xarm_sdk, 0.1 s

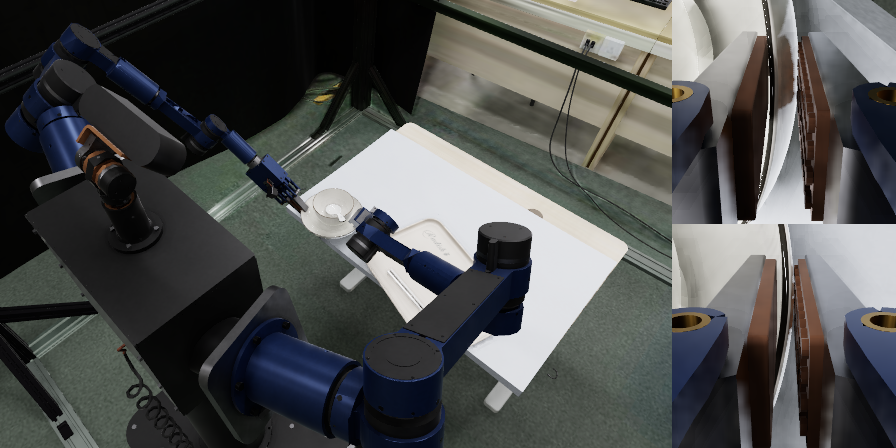R 509 74 39, 34 51 -79, 21 -86 -46, 5. L 448 242 35, 26 -68 -68, -33 60 -73, 8. Camera -160 -485 1104, 46 44 -77, 70 -72 0
right.set_servo_cartesian([509.3, 73.7, 38.8, -149.5, -23.9, 0.5])
right.set_gripper_position(53)
left.set_servo_cartesian([448.1, 241.5, 34.7, -133.3, -3.8, -155.7])
left.set_gripper_position(92)

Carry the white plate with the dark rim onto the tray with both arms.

right.set_servo_cartesian([509.2, 73.9, 43.3, -149.5, -23.9, 0.6])
right.set_gripper_position(0)
left.set_servo_cartesian([448.1, 241.8, 39.2, -133.3, -3.6, -155.6])
left.set_gripper_position(0)
